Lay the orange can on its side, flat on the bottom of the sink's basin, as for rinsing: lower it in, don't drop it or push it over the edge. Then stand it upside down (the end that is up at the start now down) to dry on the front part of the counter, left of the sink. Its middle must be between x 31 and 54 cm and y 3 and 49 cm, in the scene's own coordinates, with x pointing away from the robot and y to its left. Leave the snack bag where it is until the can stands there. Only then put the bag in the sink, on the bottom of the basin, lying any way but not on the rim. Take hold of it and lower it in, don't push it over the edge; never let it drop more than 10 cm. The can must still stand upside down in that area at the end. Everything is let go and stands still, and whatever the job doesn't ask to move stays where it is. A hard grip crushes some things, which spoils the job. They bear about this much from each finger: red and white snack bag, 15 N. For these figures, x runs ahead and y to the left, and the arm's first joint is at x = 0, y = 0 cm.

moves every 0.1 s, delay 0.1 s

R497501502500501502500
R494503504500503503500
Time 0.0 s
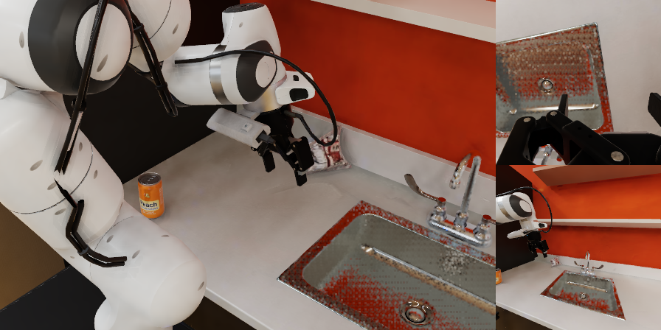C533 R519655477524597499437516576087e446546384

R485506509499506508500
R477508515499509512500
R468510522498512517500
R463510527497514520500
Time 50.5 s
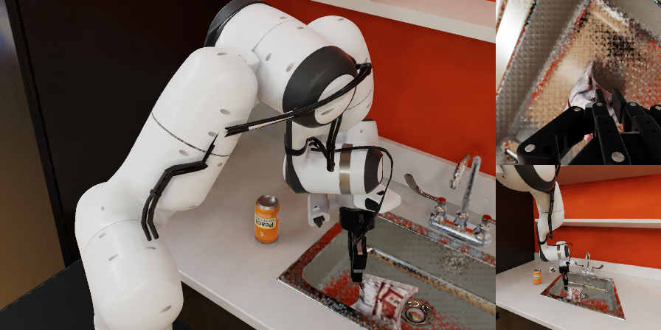C533 R559716473506596472508527596015e509569422

R506510497494500494500
R505509497494500494500
R506509497494500494500
R506507497495500494500
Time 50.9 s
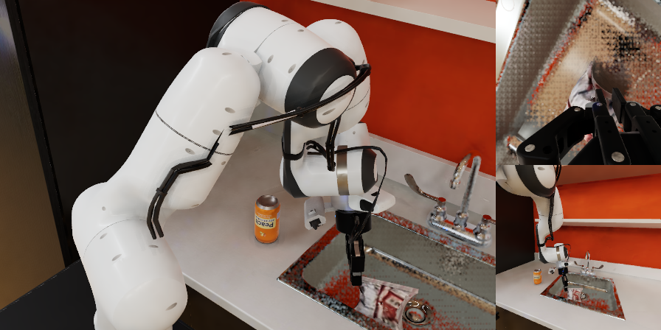C533 R559719473510594466507533594015e510571426

R506505498497500495500
R506503498498500496500
R506502497499501496500
R506502496499501497500
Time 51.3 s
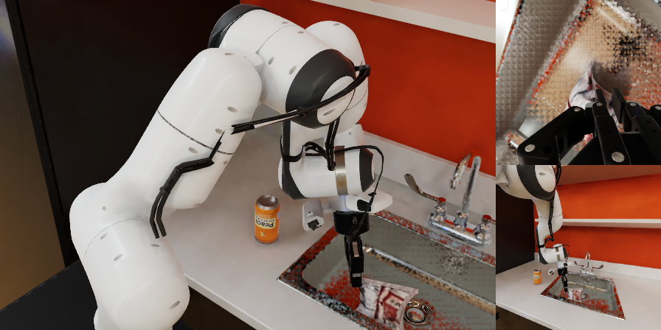C533 R560720473512593465507535594015e510572427

R505502497499501497500
R503501498
R502501499
hold
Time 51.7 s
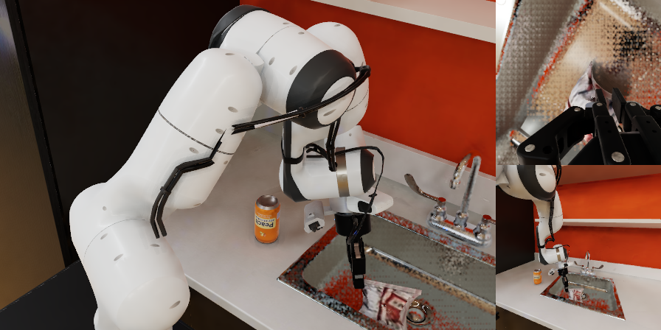C533 R561720472514592464509535593015e510573427

hold
hold
R500500500500500500532
R500500500500500500532
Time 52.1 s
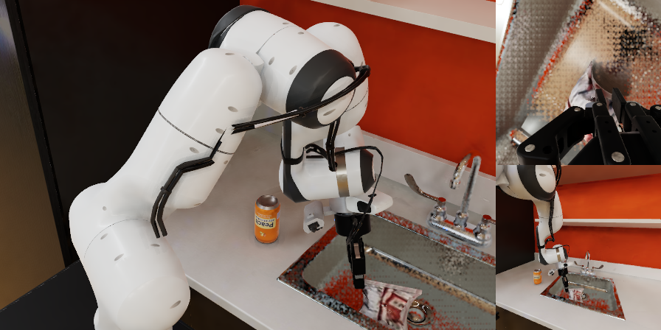C533 R561720472514592464509535593018e510573428

R499499500500500500530
R499498500500500500521
R499492501500500500512
R498487503
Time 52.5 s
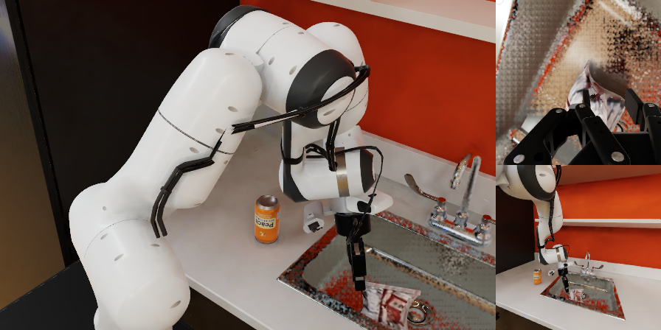C533 R561720472514592464509535593048e510573428

R496475505500500500539
R494464506500500500539
R490449506500500501537
R486438504501500502528
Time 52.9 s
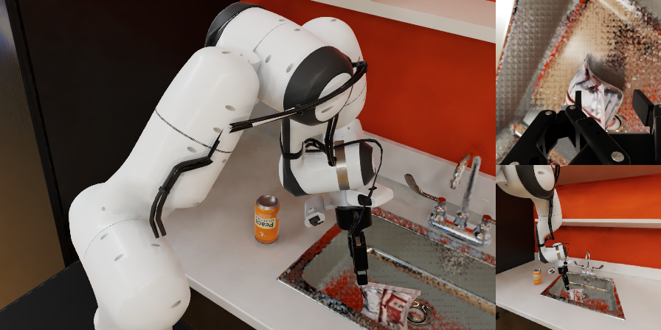C533 R562716474516592463510536593064e508571427

R483431499501499502519
R480428493501499503511
R479434487501499503500
R479441485501499504500
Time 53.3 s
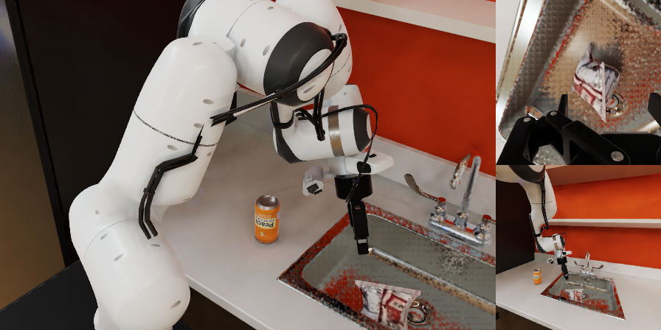C533 R560695477517592463511535593087e499562423

R482456484501499504500
R483469485501499504500
R486483487501499504500
R487492489500499504500
